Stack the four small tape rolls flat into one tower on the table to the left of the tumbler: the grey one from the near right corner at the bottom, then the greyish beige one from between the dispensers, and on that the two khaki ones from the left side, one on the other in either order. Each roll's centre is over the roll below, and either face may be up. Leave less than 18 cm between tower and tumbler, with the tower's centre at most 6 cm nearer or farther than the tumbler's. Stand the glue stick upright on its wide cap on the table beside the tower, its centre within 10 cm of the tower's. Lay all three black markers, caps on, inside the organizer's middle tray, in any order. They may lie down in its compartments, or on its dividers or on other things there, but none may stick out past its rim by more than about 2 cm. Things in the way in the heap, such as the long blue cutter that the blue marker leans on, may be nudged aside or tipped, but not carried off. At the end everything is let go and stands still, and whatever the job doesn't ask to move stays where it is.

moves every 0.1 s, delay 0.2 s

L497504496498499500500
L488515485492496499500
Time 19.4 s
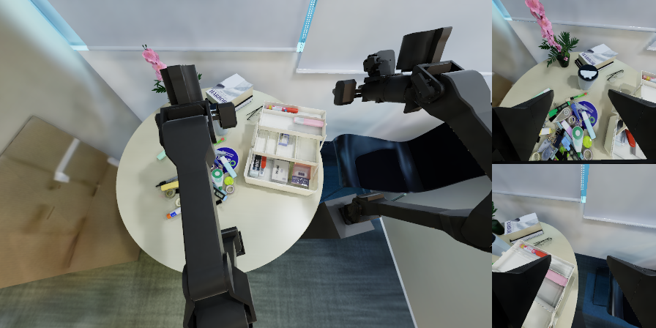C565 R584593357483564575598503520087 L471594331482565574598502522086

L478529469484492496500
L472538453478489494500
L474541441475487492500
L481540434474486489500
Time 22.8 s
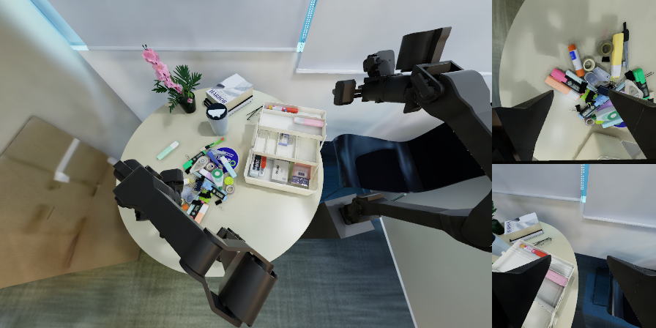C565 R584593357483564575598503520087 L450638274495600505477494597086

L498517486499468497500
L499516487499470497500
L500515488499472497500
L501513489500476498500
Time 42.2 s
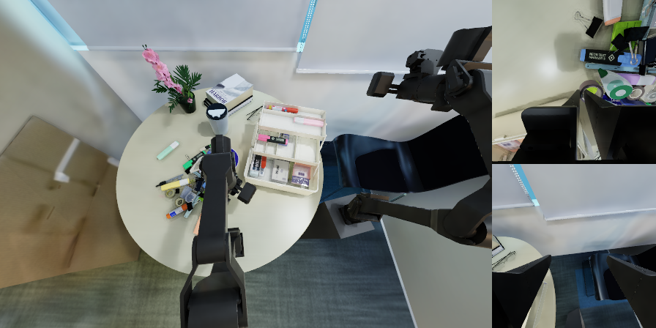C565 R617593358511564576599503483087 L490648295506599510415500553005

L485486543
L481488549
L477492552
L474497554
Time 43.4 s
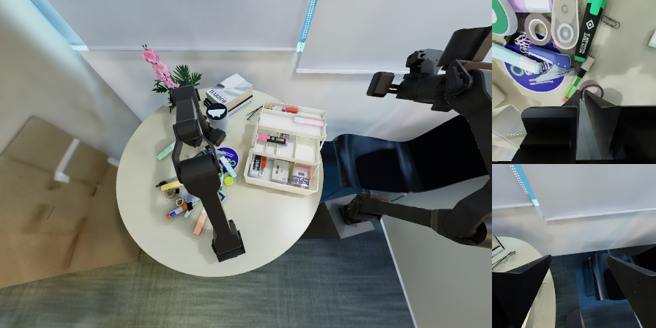C565 R617593358511564576599503483087 L463649348506599510415500553005

L489508509
L497504504
hold
hold
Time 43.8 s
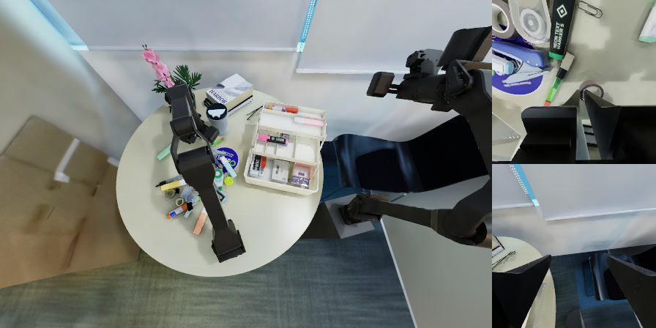C565 R617593358511564576599503483087 L457654354506599509415500553005

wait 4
L500502500
L499504500
L500509500
L500513500
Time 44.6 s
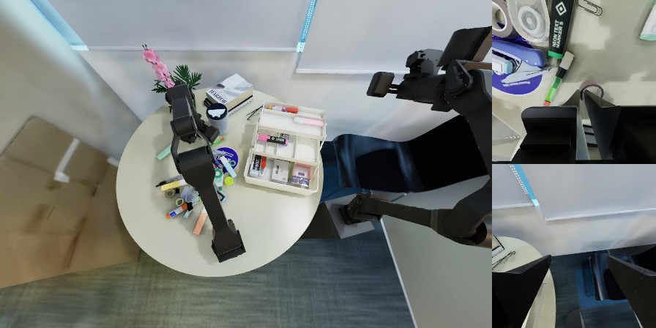C565 R617593358511564576599503483087 L457654354506599509415500553005

L500514500
L500510500
L499506500
L499504500
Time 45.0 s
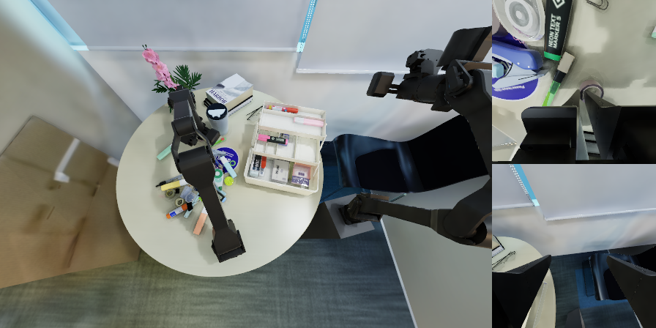C565 R617593358511564576599503483087 L457659354506599509415500553005

L500503500
hold
L500500500501499500514
L500500499501499500509
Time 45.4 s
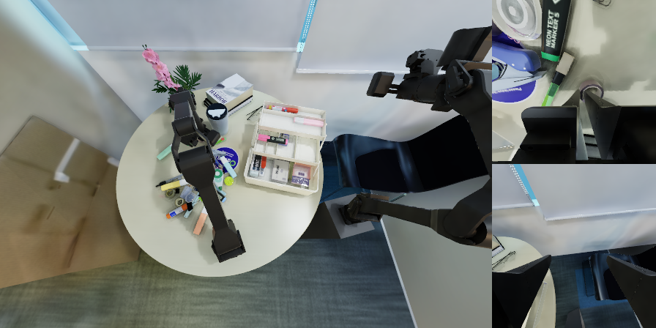C565 R617593358511564576599503483087 L457660354506599509415500553005

L501500499500500500508
hold
hold
hold
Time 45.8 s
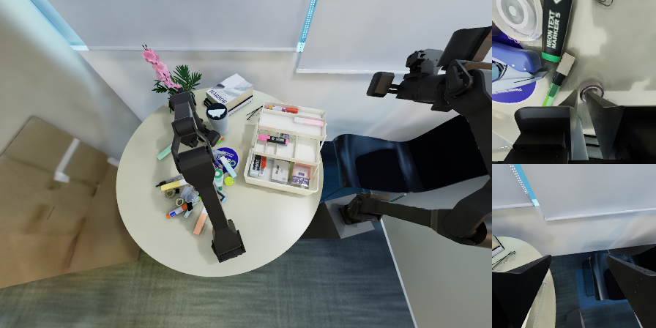C565 R617593358511564576599503483087 L457660354506599510415500553012

hold
L500496500
L500493500
L500489501
